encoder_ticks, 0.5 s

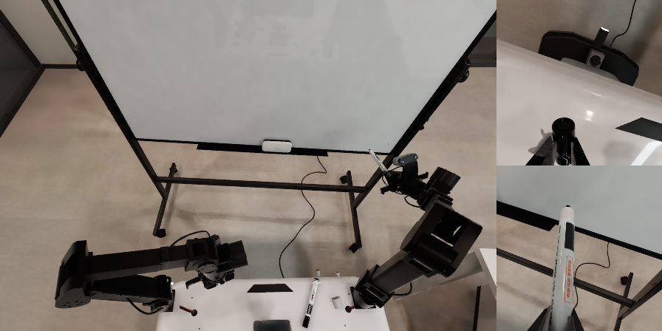R joints -41 91 51 -5 -47 -38, 374 -453 123, 82 26 -51, 30 -95 0, 14. L joints -76 69 47 -65 -2 -96, 48 125 86, 2 -3 -100, 35 -93 4, 15. Camera -127 27 919, 57 1 -82, -1 -100 -2
1579,3085,2627,1993,1512,1621,14,1180,2831,2579,1309,2028,952,15

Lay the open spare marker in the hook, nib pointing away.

1479,3261,2842,2055,1608,1765,0,1052,2813,2532,1317,2033,807,0
